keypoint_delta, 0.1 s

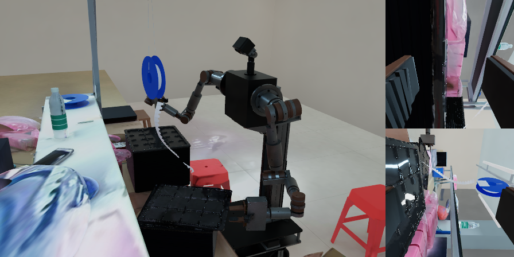R -203 621 2195, 32 0 -95, 1 -100 0, 71. L 171 851 1253, -100 1 -2, -1 -100 0, 46. Camera 1774, 0 34 94, 100 0 0

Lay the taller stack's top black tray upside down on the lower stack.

R497499508501503499500494500 L512499500499506501500497499
